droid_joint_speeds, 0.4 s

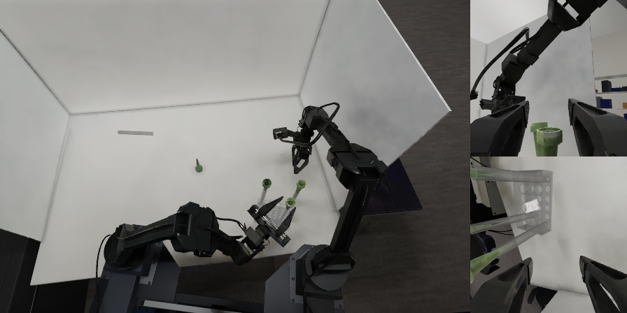R joints 6 27 2 9 94 -78, 334 -224 153, -56 12 -82, 82 -10 -57, 51. L joints -86 42 28 142 107 -167, 156 -170 245, 64 -56 53, -66 -75 1, 41. Camera -107 -23 990, 48 3 -87, 9 -100 2

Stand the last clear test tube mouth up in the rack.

[0.31, 0.18, 0.25, -0.02, -0.36, -0.17, 0.23, 0.12, -0.53, 0.46, -0.52, -0.38, -0.07, 0.38]
